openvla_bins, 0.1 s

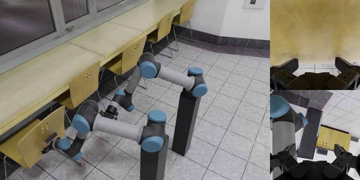R -233 260 1715, -42 81 -42, 91 39 -15, 85. L -659 424 1792, -65 21 73, 56 -51 65, 85. Camera 1249, 0 -78 -62

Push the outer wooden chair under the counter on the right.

128 128 128 128 128 128 254 124 126 130 128 128 128 255
